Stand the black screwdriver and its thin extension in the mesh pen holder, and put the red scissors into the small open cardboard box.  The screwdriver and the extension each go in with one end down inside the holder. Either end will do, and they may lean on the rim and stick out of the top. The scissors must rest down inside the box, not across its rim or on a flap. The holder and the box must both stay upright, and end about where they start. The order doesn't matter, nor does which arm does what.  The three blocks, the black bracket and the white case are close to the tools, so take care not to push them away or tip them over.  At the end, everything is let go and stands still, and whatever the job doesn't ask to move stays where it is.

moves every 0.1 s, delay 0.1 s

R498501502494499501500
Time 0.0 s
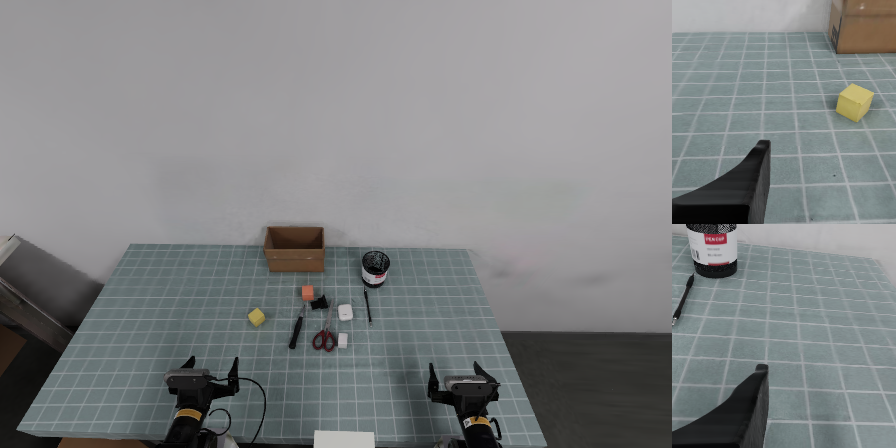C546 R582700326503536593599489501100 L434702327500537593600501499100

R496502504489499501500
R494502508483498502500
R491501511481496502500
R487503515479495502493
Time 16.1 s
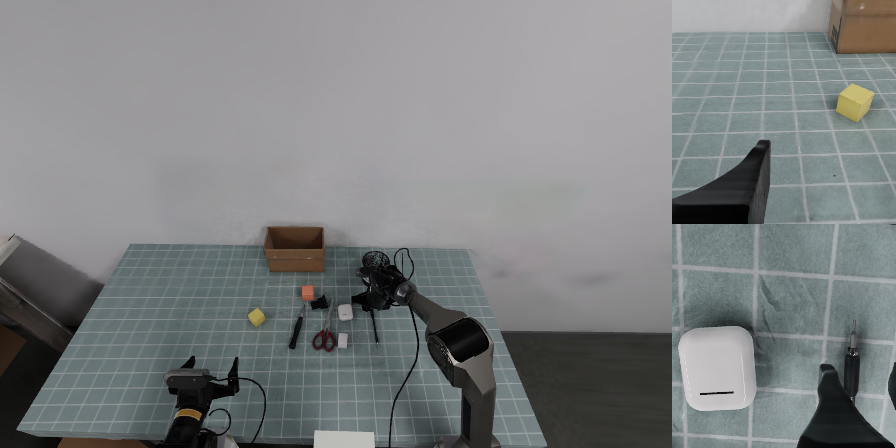C546 R538724376497598517600501509032 L434702327500537593600502500100

R501517497496500498500
R501514497497500499500
R500508498
R500504499
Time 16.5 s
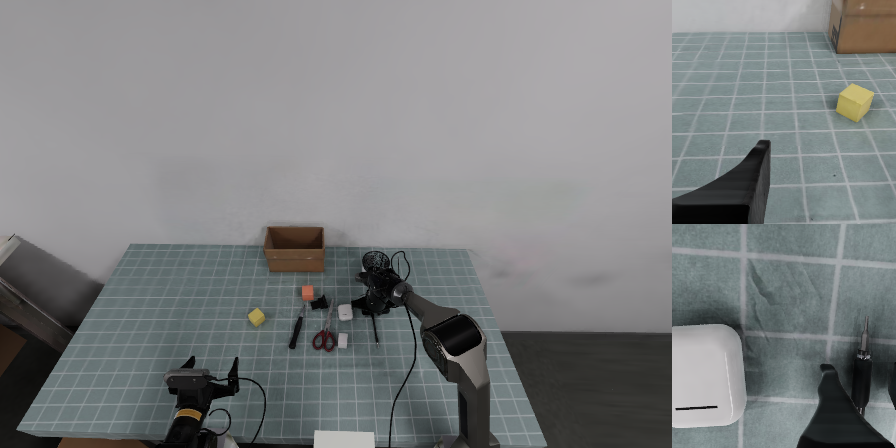C546 R538729375499599514600500509032 L434702327500537593600502500100

R500503499
R500503499
R500503499499500500468
R500503499499500500468
R500503499499500500482
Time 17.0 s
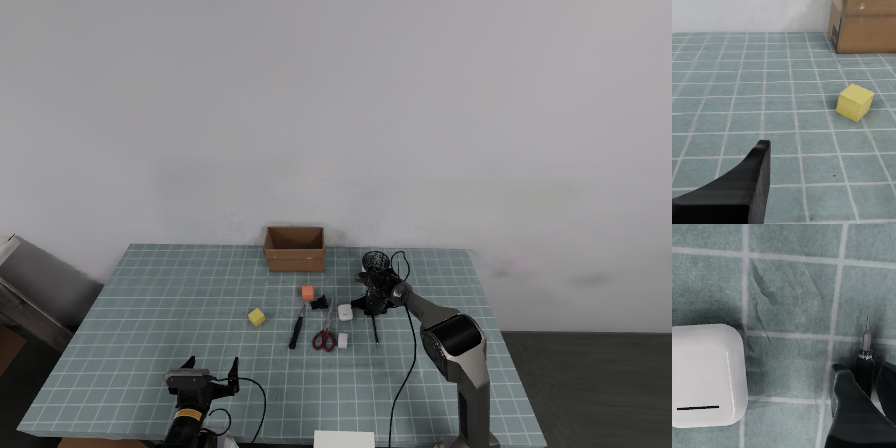C546 R538729375499599514600500509009 L434702327500537593600502500100

R500503499499500500492
R500503499499500500492
R500503499499500500492
R501486498501500501492
R502470496503499501492
R502457497510498504492
R501448499517496508492
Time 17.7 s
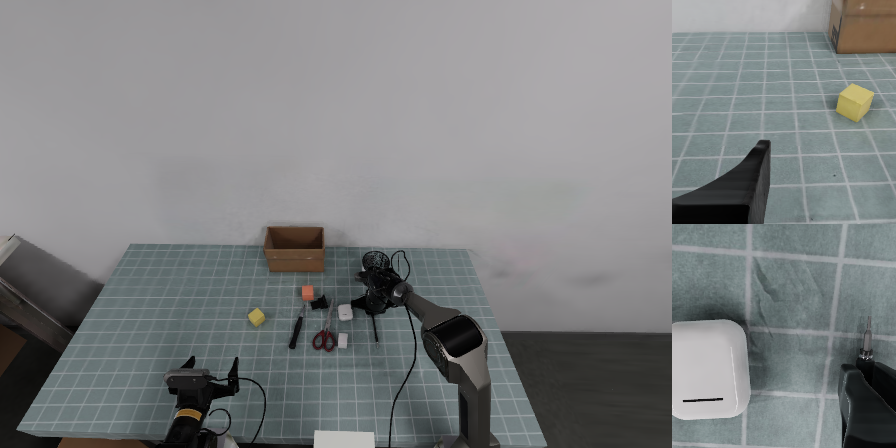C546 R538724374498599515600501510009 L434702327500537593600502500100

R499447502522495510492
R498448505525495511492
R499449507526495511492
R499449507526495511492
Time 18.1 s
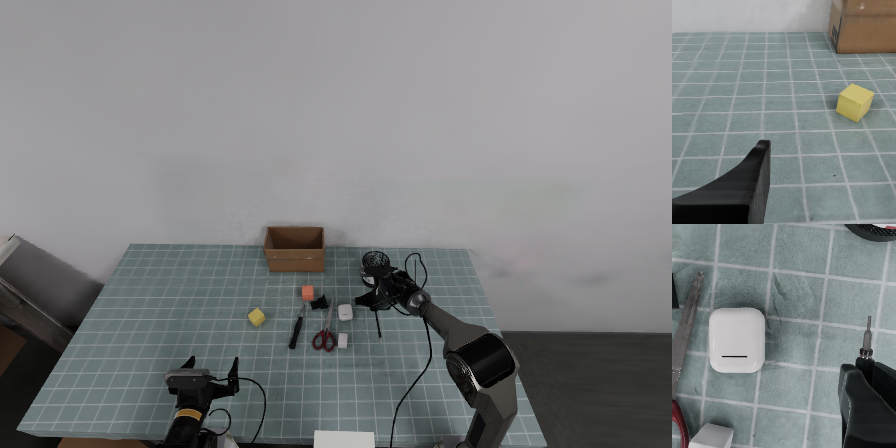C546 R538712373489594533599506515009 L434702327500537593600502500100

R499449509526496510492
R500448510526497510492
R500447512527497510492
R501446514527497509492
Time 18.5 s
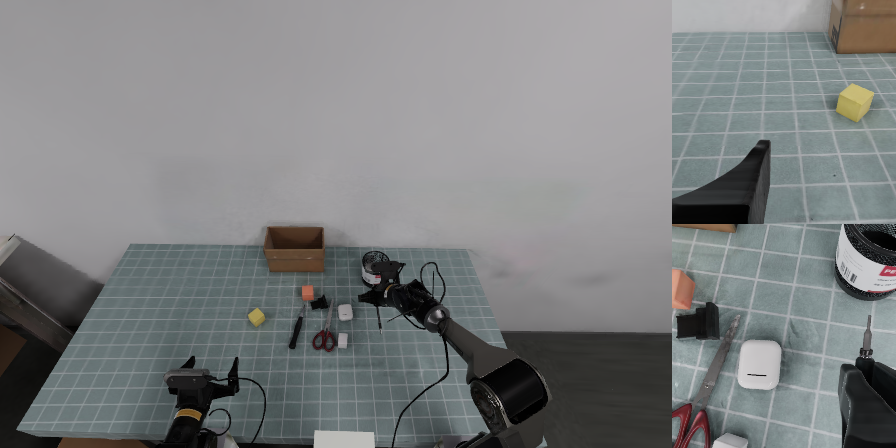C546 R537697375477579557597512523009 L434702327500537593600502500100

R502446517528498509492
R502445519528499509492
R503447525528499508492
R503448530529500507492
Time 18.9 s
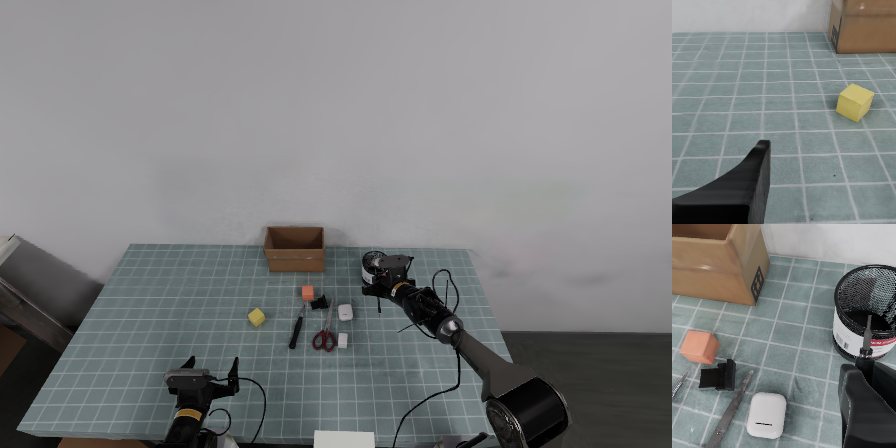C546 R537684381470559575595512529009 L434702327500537593600502500100

R504453536528501505492
R504460539526502505492
R504470534520502503492
R504473536520502503492
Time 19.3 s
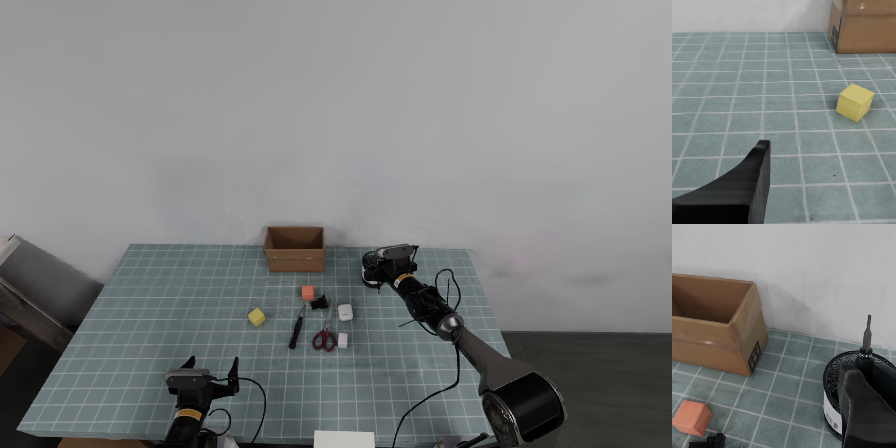C546 R538675393468538587595508531009 L434702327500537593600502500100

R504474538520502503492
R504475539520502503492
R503478527516502501492
R503479522514501501492
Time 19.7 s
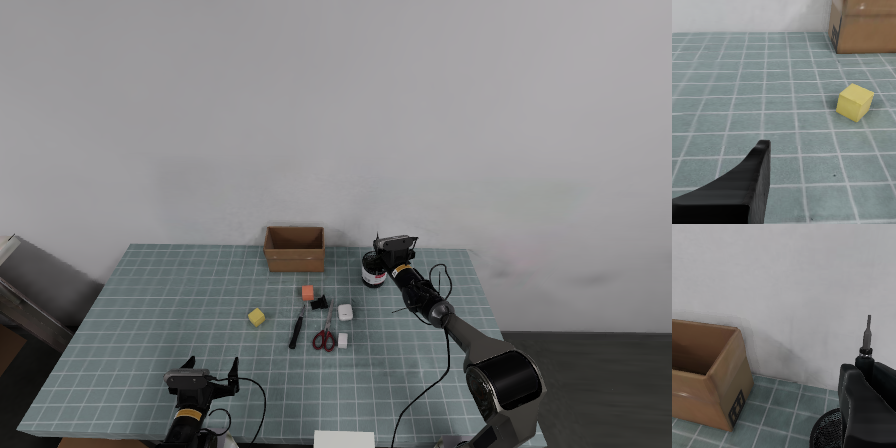C546 R538673404469524592595505530009 L434702327500537593600502500100

R503480520513501500492
R504480520512502502492
R504481517512502501492
R504482514511501501492
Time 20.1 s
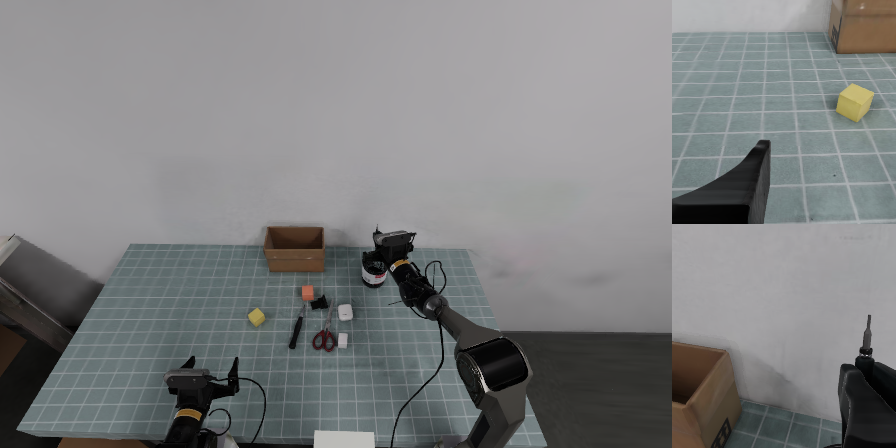C546 R538672410470517594595502530009 L434702327500537593600502500100

R505482512510501501492
R505482511509501502492
R504482510508501501492
R503481510508501501492
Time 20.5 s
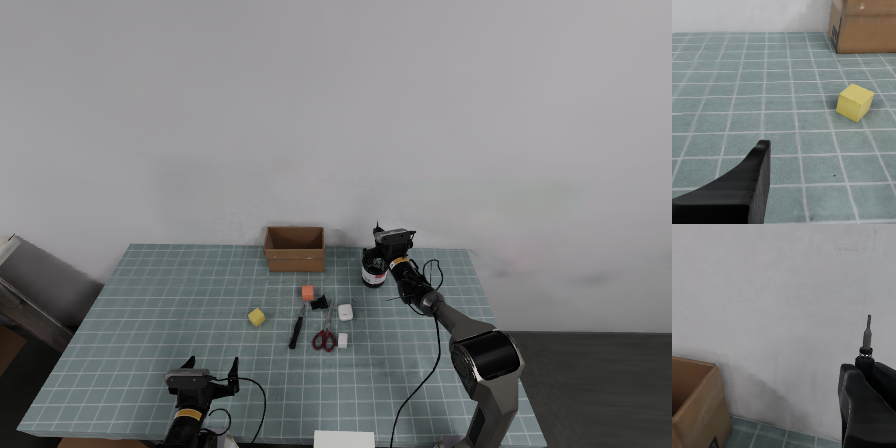C546 R539672413471512595596502529009 L434702327500537593600502500100

R503482508508501501492
R503482505507501501492
R504483503506501501492
R504483502506501501492
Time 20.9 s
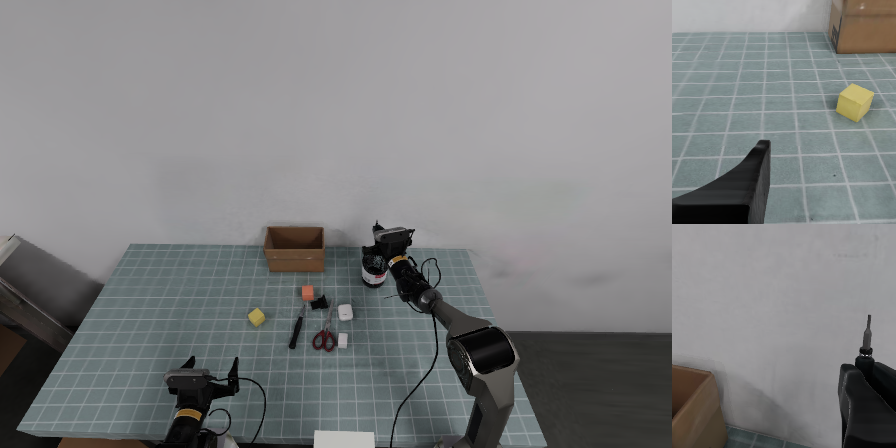C546 R538672415471510595596501529009 L434702327500537593600502500100

R504483501505501501492
R504483501505501501492
R504483501505501501492
R504483501505500501492
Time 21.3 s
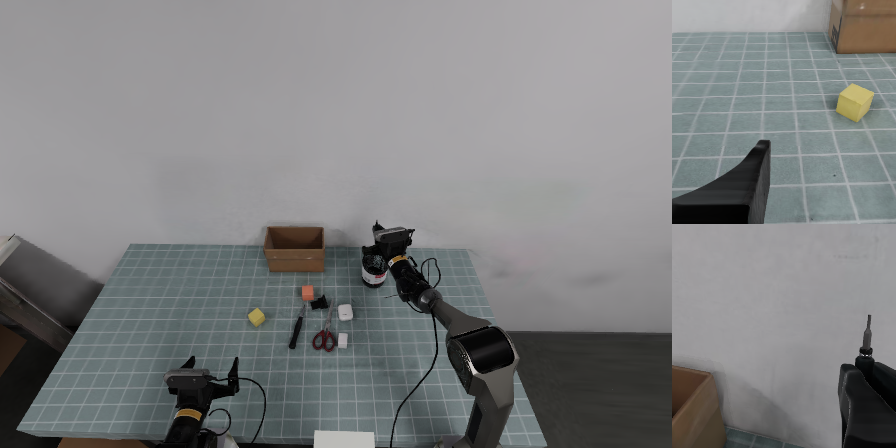C546 R539672415471510595596500529009 L434702327500537593600502500100

R504483501505500501492
R504483501505501502492
R503483500505501502492
R503483500505501502492
R502484500504500502492
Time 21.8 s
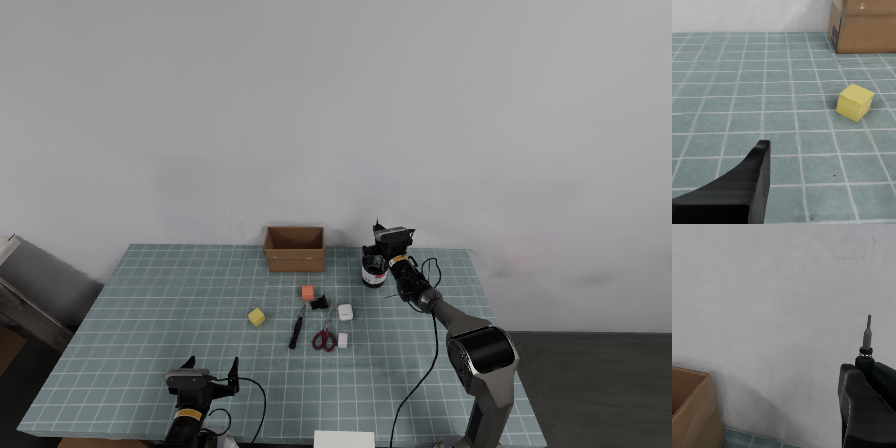C546 R539671415471509595596500529009 L434702327500537593600502500100

R502484500504500501492
R502484500504500501492
R503484500504500501492
R503484500504500501492
R502484500504500501492
R503484500504501501492
R503484500504501501492
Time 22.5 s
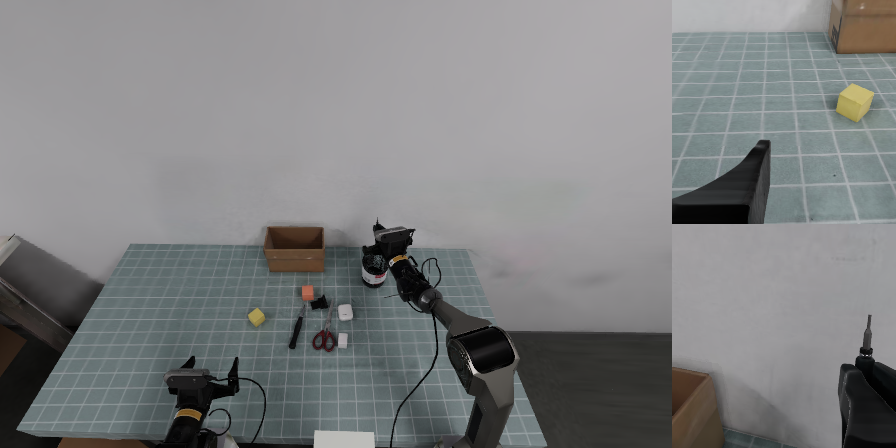C546 R539671415471509595596500529009 L434702327500537593600502500100

R503485500504501502492
R502485500504500501492
R502484500504500501492
R502485500504500501492
R502485500504500502492
R502484500504500502492
R503493499505500501492
R503502498505500501492
R504516497506500502492
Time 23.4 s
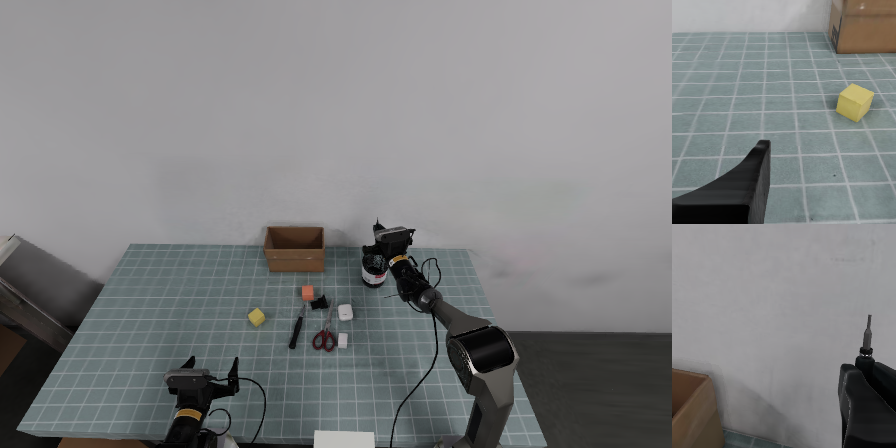C546 R539672415471508595596500529009 L434702327500537593600502500100

R504527496505500502492
R503517496505500501492
R503513496505500501492
R503510497506500502492
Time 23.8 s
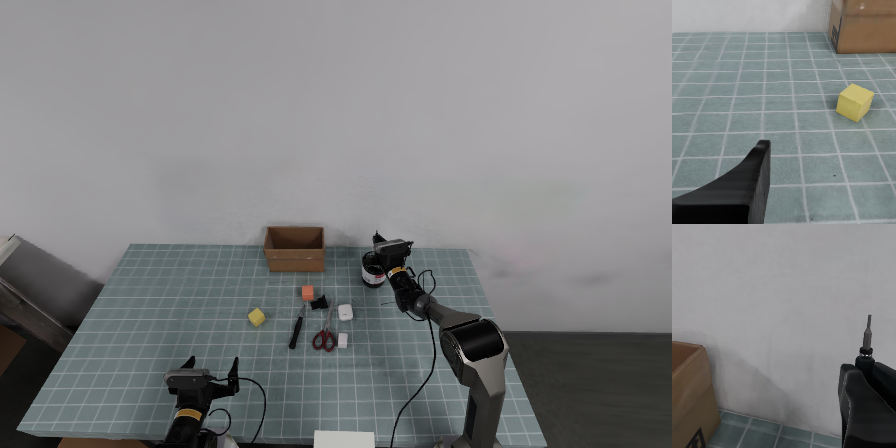C546 R540683414471507596596500529009 L434702327500537593600502500100

R502508497506500502492
R502508497505500502492
R502505497505500502492
R502502497505500502492
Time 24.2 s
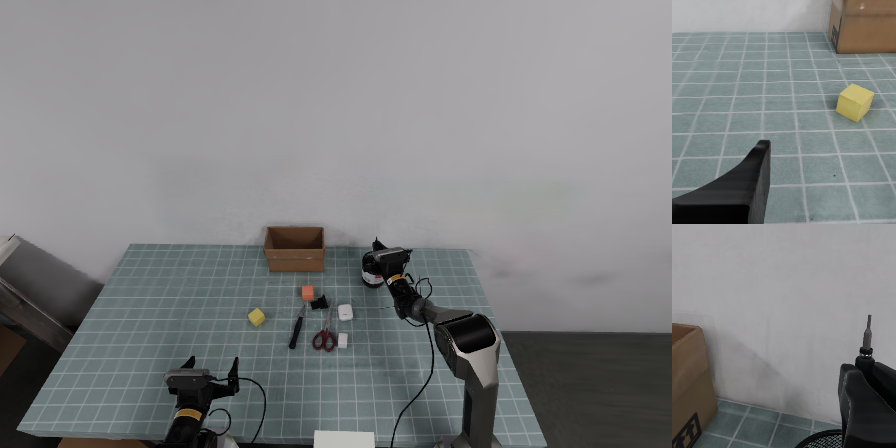C546 R540690414471505596596500529009 L434702327500537593600502500100

R501500497505500502492
R501496498504500502492
R501495498504500501492
R500495498504499501492
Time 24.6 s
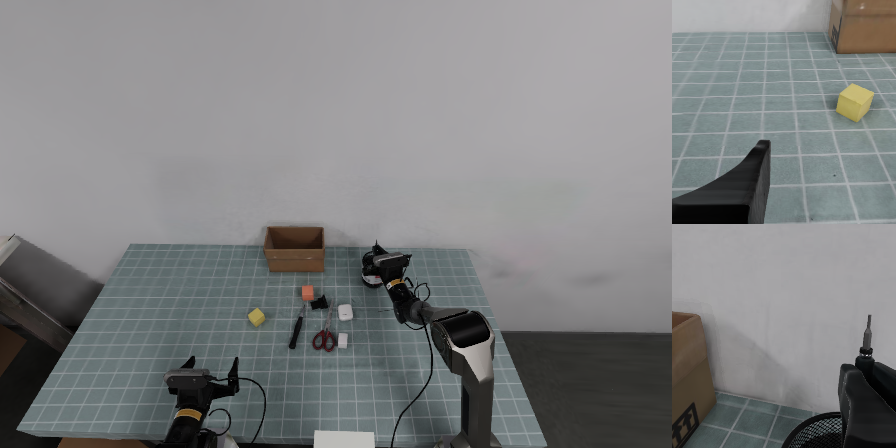C546 R540693413471504596596500529009 L434702327500537593600502500100

R500497497504499501492
R501498498504500502492
R501496498504500502492
R501493498504500501492
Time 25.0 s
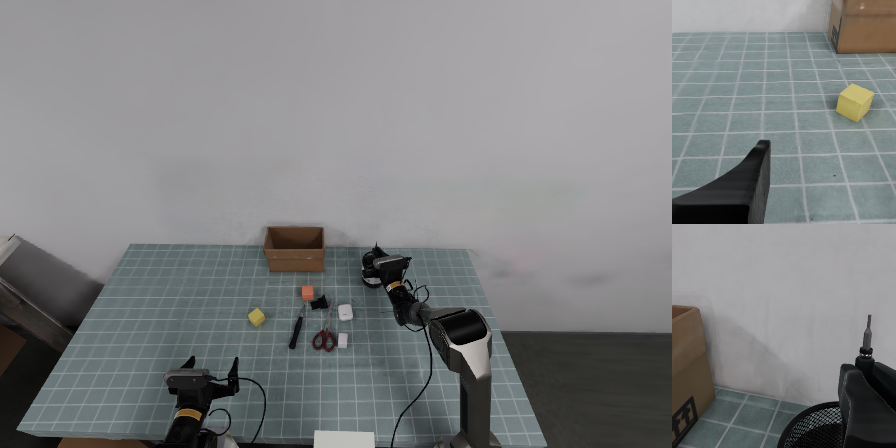C546 R540696413471503596596500529009 L434702327500537593600502500100

R500490498503500501492
R500489498503500501516
R500489499503499501516
R500489498503499501512
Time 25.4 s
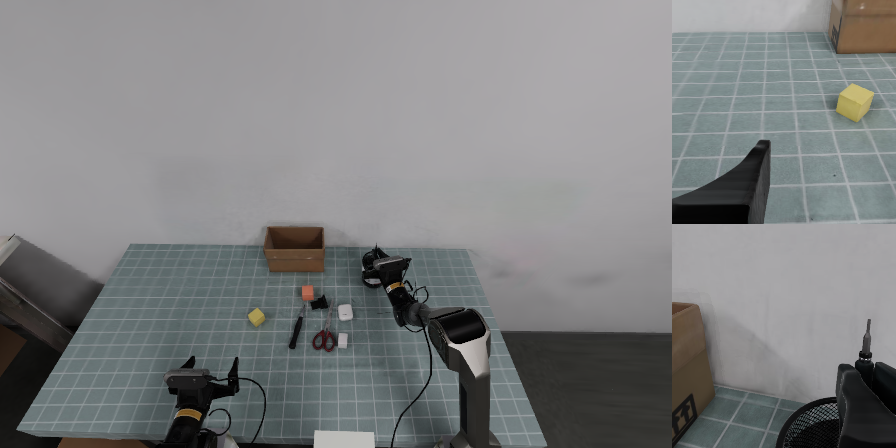C546 R541696413471503596596500529022 L434702327500537593600502500100

R500489498503500501500
R501489499503500501500
R500489499503500501500
R500489499503500501500
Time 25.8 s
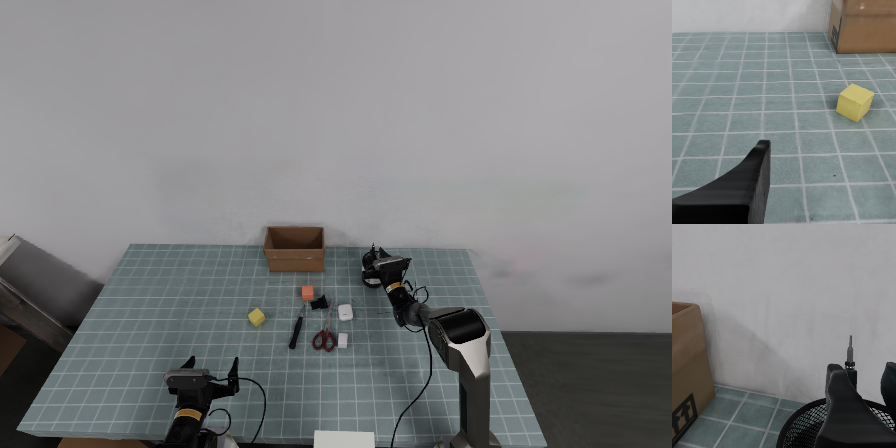C546 R540696413471503596596500529023 L434702327500537593600502500100

R501489499503500501500
R500489499503500501500
R500489498503499501500
R500489499503500501500
R500489499503500501500
R501489499503500501500
R500489499503500501500
R500489498503500501500
R500489499503500501500
R500489499503499501500
R500489498503499501500
R500489499503500501500
R501489499503500501500
R501489499503500501500
R500489499503500501500
R501489499503500502500
R501489499503500502500
R500489499503500501500
R500489499503500501500
R500489499503500501500
R500489498503499501500
R500489499503500501500
R500489499503500501500
R501489499503500501500
R500489498503500501500
R504485486500500500500 L502501501495501500500
R508482474496500499500 L503501503490502499500
R513479464493500498500 L506501505486503499493
R516478461493501498500 L508500507485504499493
R518480460493501498500 L509501508484504499500
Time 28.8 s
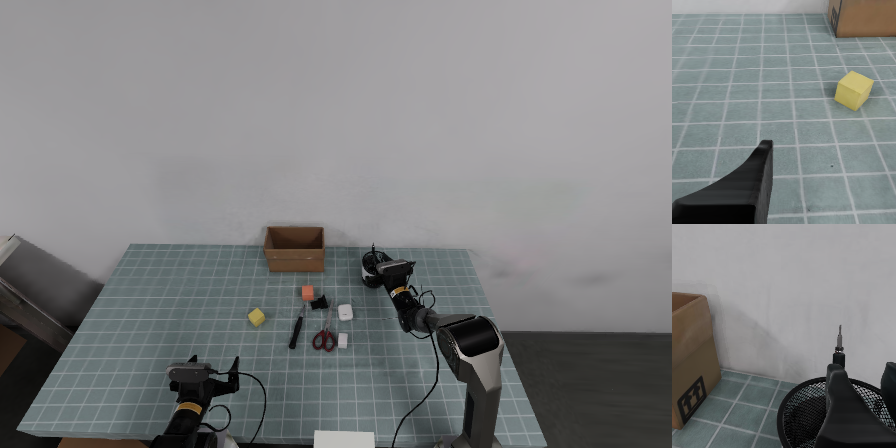C546 R543693403471512595596500529023 L435703328502548587600501497094

R523486462493503498500 L511501509484505499492
R528492464493504498500 L512502510484505499492
R530496465494505497500 L514503511484505498495
R532497465494505497500 L516503513483505498488
